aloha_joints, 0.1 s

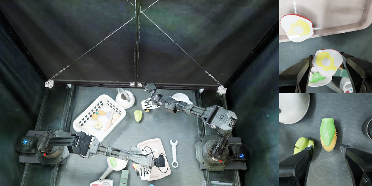R joints -34 13 17 -4 36 39, 261 -78 72, 25 30 -92, 37 -91 -20, 49. L joints -10 46 -37 0 91 -20, -88 -29 55, 3 17 -99, -99 -15 -6, 50. Camera -236 -7 1249, 44 -1 -90, 3 -100 3
[-0.168, 0.804, -0.653, -0.006, 1.589, -0.342, 0.81, -0.601, 0.235, 0.289, -0.065, 0.629, 0.686, 0.79]

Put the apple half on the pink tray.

[-0.199, 0.750, -0.591, 0.053, 1.383, -0.429, 0.63, -0.601, 0.235, 0.289, -0.065, 0.629, 0.686, 0.78]
